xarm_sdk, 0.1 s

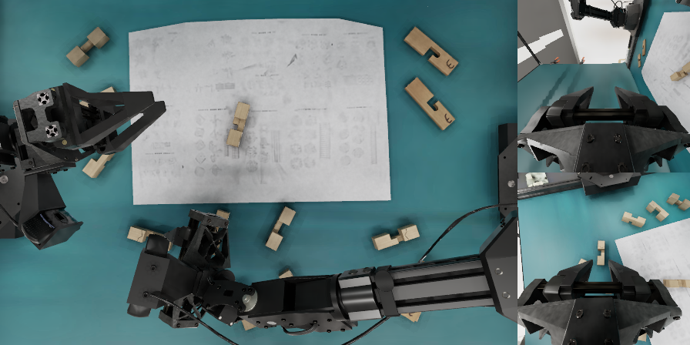R -104 142 63, 19 67 -72, 96 -27 0, 33. L 76 127 244, 25 -97 4, 2 -3 -100, 48. Camera -4 6 698, 2 0 -100, 1 -100 0
right.set_servo_cartesian([-103.8, 141.8, 63.2, -180.0, -43.9, 74.1])
right.set_gripper_position(444)
left.set_servo_cartesian([75.6, 126.6, 243.7, -87.9, 0.6, -165.5])
left.set_gripper_position(633)

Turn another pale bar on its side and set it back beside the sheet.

right.set_servo_cartesian([-101.5, 141.9, 63.0, -180.0, -43.9, 73.8])
right.set_gripper_position(449)
left.set_servo_cartesian([75.6, 127.5, 237.9, -88.7, -0.2, -165.3])
left.set_gripper_position(651)
